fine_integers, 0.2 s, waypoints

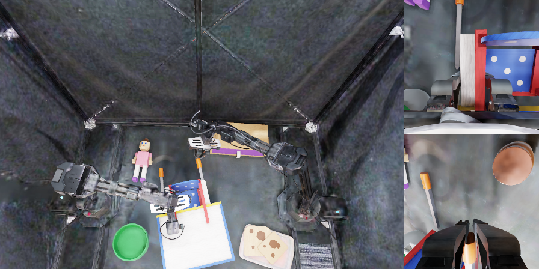R 198 8 119, -29 35 -89, 17 -90 -41, 2. L -12 115 123, 15 7 -99, 23 -97 -3, 28. Camera -231 -23 1260, 43 1 -90, 2 -100 0
19795,761,11850,-27021,-3233,3572,229,-1226,11486,12336,-30645,-3460,-2422,2842

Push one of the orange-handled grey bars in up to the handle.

18770,1094,13856,-26588,-3393,3436,240,-1247,11488,12335,-30644,-3472,-2411,0
